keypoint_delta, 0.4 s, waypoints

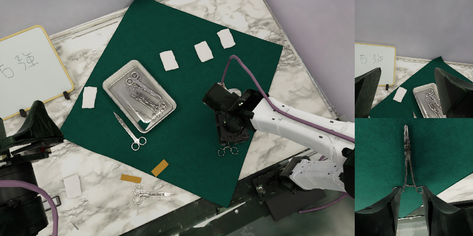R 164 743 99, 2 100 -1, 99 -2 11, 34. L -287 402 95, -33 -12 94, 93 -24 30, 88. Camera 774, 0 97 22, 100 0 0

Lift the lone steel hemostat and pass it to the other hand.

R499518502493500502502501504
